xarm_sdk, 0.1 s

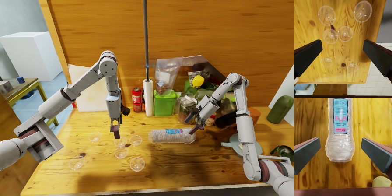R 631 -230 89, 0 45 -89, 100 2 1, 77. L 544 110 169, 1 0 -100, -100 0 -1, 77. Base. Camera 109 0 623, 83 -2 -55, -3 -100 0
right.set_servo_cartesian([631.4, -229.5, 88.8, 179.7, -27.1, 91.2])
right.set_gripper_position(833)
left.set_servo_cartesian([543.6, 109.7, 169.0, -179.5, 0.2, -89.8])
left.set_gripper_position(833)
base.move(0.0, 0.0, 0.0)

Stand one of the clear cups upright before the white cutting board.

right.set_servo_cartesian([631.4, -229.4, 88.8, 179.8, -27.1, 91.2])
right.set_gripper_position(850)
left.set_servo_cartesian([540.5, 103.0, 156.7, -179.3, 0.2, -90.7])
left.set_gripper_position(850)
